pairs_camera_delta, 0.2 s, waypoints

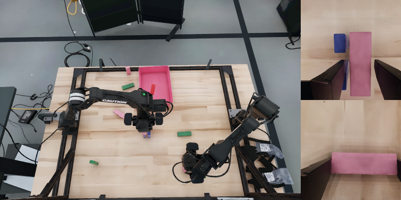R 179 325 974, -46 39 80, -6 -91 41, 73. L -32 134 981, 2 62 78, -100 1 1, 35. Camera 1036, -1 -42 -91

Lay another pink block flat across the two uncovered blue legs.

R: position x=+0 y=-7 z=-14 grip=-8 | L: position x=+0 y=-6 z=-9 rotation rx=+0.1 ry=+0.1 rz=-0.1 grip=+1
